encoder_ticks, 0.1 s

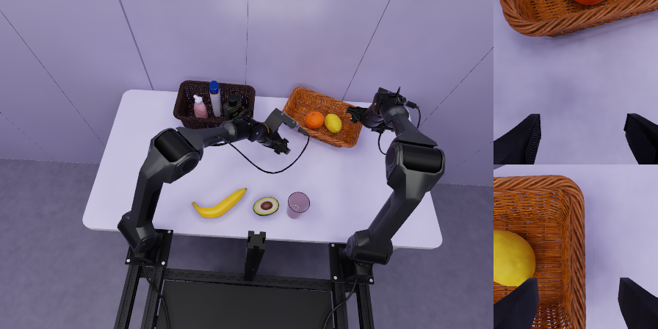R joints -6 108 -78 -7 41 19, 449 -371 131, 39 -10 -92, -37 -93 -6, 62. L joints -44 122 -84 -8 20 2, 377 -67 97, 40 -39 -83, -65 -76 5, 68. Camera -185 19 953, 47 1 -88, 7 -100 2
1976,3277,1157,1970,2511,2260,62,1553,3439,1096,1951,2279,2068,68

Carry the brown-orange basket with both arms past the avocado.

1976,3277,1157,1970,2511,2260,62,1565,3507,1012,2265,2198,1675,65
